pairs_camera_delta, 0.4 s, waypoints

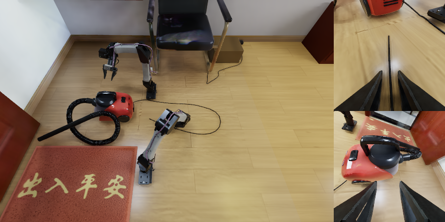R -448 -251 1252, -22 98 1, -95 -21 -21, 46. L -27 101 1309, -75 4 66, 43 -73 53, 30. Camera 1146, 0 -57 -82

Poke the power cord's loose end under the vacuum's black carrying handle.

R: position x=+0 y=+0 z=+0 grip=-1 | L: position x=-1 y=+5 z=+5 rotation rx=+0.0 ry=+0.4 rz=-0.7 grip=-1
